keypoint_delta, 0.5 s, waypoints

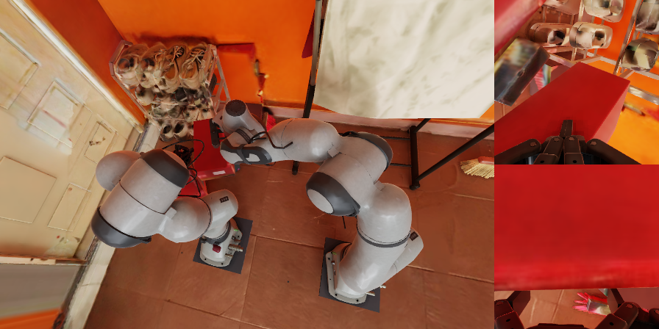R -187 965 544, -22 96 16, -11 -19 98, 88. L -376 957 521, 44 50 75, -7 -81 58, 0. Camera 1326, -11 91 41, 99 12 0

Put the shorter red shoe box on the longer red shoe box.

R431480465498499498487499496 L462484457499491506501499502
